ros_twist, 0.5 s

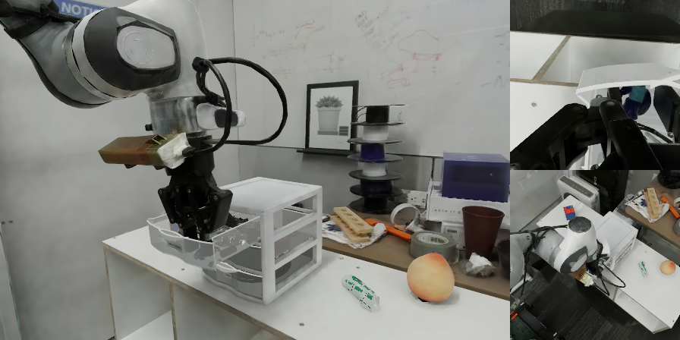R 515 -49 137, 1 -6 -100, -6 100 -6, 32. Camera 230 -414 339, 74 64 -19, 65 -76 -4

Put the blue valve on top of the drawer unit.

twist: {linear: {x: 0.000, y: 0.001, z: -0.001}, angular: {x: -0.01, y: 0.01, z: -0.01}}
gripper: {position: 0.000}
